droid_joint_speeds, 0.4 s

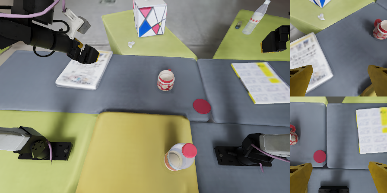R joints -12 78 98 -84 -6 -11, 277 -444 318, 45 1 -89, 1 -100 0, 94. L joints -27 77 74 -42 4 8, 332 221 269, 60 -39 -70, -58 -81 -5, 94. Camera -79 -18 573, 54 2 -84, 3 -100 -1

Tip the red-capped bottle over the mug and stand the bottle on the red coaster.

[0.00, 0.00, 0.00, 0.00, 0.00, 0.00, 0.00, -0.81, 0.01, -0.55, 0.97, -0.06, -0.09, 0.00]
